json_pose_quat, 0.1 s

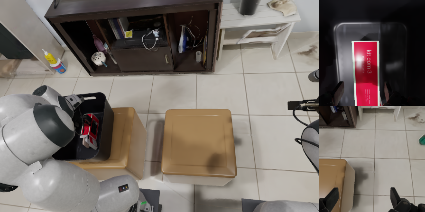R 347 -354 395, 48 1 -88, 3 -100 0, 89. L 363 621 123, 2 -1 -100, 10 -100 1, 73. Camera -7 -6 1030, 47 20 -86, 11 -98 -17
{"right": {"position": [0.347, -0.354, 0.395], "rotation": [0.003, -0.969, -0.014, -0.246], "gripper": 0.089}, "left": {"position": [0.363, 0.621, 0.123], "rotation": [0.003, 0.999, 0.048, 0.009], "gripper": 0.073}}

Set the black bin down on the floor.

{"left": {"position": [0.353, 0.637, 0.211], "rotation": [0.012, 0.998, 0.055, -0.001], "gripper": 0.068}}
